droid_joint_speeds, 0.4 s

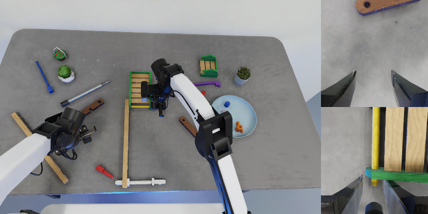R joints 27 145 133 -70 -13 -65, 456 -39 22, -1 26 -97, 100 4 0, 25. L joints -19 81 49 -41 -11 -44, 282 238 57, 29 9 -95, 46 -89 6, 45. Camera 3 -1 842, 48 -7 -88, -1 -100 8

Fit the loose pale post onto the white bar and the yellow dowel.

[0.00, 0.00, 0.00, 0.00, 0.00, 0.00, 0.70, 0.58, 0.05, 0.14, -0.34, 0.27, 0.23, 0.46]
